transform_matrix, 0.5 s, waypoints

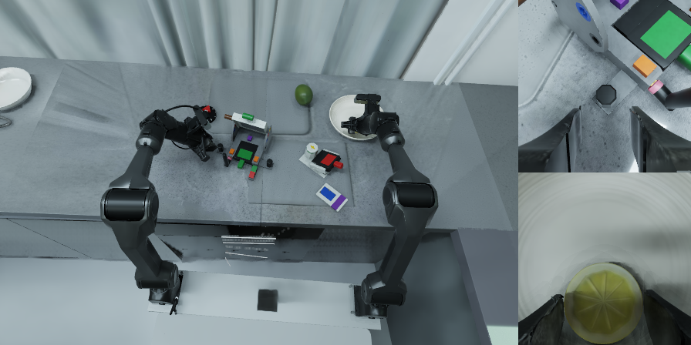R 538 -283 27, 56 2 -83, 5 -100 1, 56. L 406 206 66, 30 -49 -82, -87 -50 -2, 31. Camera -115 28 873, 47 2 -88, 6 -100 1
right matrix: 0.828 0.051 0.559 0.538 0.050 -0.999 0.018 -0.283 0.559 0.013 -0.829 0.027; gripper: 0.056
left matrix: 0.393 -0.868 0.303 0.406 -0.717 -0.496 -0.491 0.206 0.576 -0.024 -0.817 0.066; gripper: 0.031

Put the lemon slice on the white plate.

right matrix: 0.826 0.050 0.562 0.540 0.047 -0.999 0.019 -0.283 0.562 0.011 -0.827 0.027; gripper: 0.046
left matrix: 0.394 -0.867 0.305 0.406 -0.716 -0.498 -0.490 0.206 0.576 -0.025 -0.817 0.066; gripper: 0.032
